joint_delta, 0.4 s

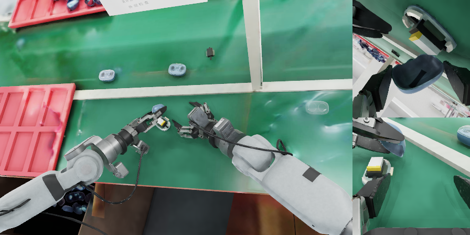R joints -25 48 -37 97 49 -8 -2, 538 64 17, 57 74 -35, 79 -61 0, 79. L joints 31 -27 33 -112 75 5 17, 540 137 33, 80 -45 -41, 11 77 -62, 62. Camera 145 -196 846, 39 29 -87, 12 -96 -27

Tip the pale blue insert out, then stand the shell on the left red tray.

R493478505522504503499499 L500500500500500502500481
